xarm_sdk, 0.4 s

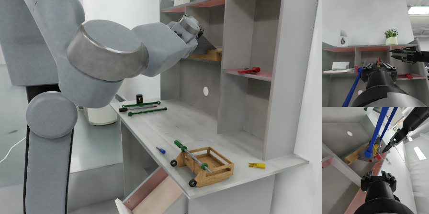R 528 -41 459, 61 76 22, -69 38 61, 41. L 481 51 410, 96 -2 28, -1 -100 -4, 19. Camera 25 -881 410, 38 88 -28, 92 -40 0
right.set_servo_cartesian([528.2, -40.6, 458.5, 70.5, 49.3, 126.4])
right.set_gripper_position(343)
left.set_servo_cartesian([481.1, 50.6, 410.3, -8.7, -73.4, -172.2])
left.set_gripper_position(161)

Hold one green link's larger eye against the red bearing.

right.set_servo_cartesian([530.0, -52.7, 468.8, 85.2, 46.4, 138.3])
right.set_gripper_position(334)
left.set_servo_cartesian([466.7, 106.0, 411.5, -35.4, -69.3, -148.7])
left.set_gripper_position(212)
